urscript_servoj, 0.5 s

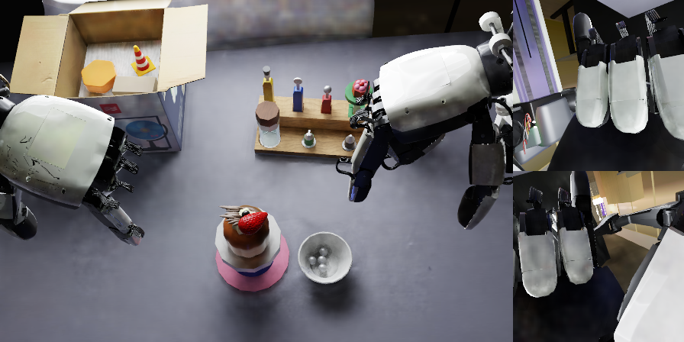R joints -3 -64 87 -108 75 54, 366 -117 215, -83 25 -50, -28 -96 -1, 84, tips 35 128 70, 40 16 77, 22 73 5, 37 71 -9, 48 71 -25. L joints -3 -52 84 116 -92 -31, 347 214 204, -71 6 -71, -7 -100 -1, 88, tips 39 -131 73, 40 -16 78, 22 -72 11, 34 -72 -3, 47 -70 -18. Camera 136 -7 712, 47 7 -88, 1 -100 -8
servoj([-0.0598, -1.1137, 1.5178, -1.8806, 1.3076, 0.9410]) # right
rq_move(25) # right
set_thumb([0.035, 0.128, 0.070]) # right
set_index([0.040, 0.016, 0.077]) # right
set_middle([0.022, 0.073, 0.005]) # right
set_ring([0.037, 0.071, -0.009]) # right
set_little([0.048, 0.071, -0.025]) # right
servoj([-0.0480, -0.9066, 1.4724, 2.0268, -1.5993, -0.5381]) # left
rq_move(13) # left
set_thumb([0.039, -0.131, 0.073]) # left
set_index([0.040, -0.016, 0.078]) # left
set_middle([0.022, -0.072, 0.011]) # left
set_ring([0.034, -0.072, -0.003]) # left
set_little([0.047, -0.070, -0.018]) # left

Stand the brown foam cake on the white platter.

servoj([-0.1510, -1.0320, 1.5564, -1.8317, 1.3873, 0.8386]) # right
rq_move(12) # right
set_index([0.040, 0.017, 0.077]) # right
rq_move(1) # left
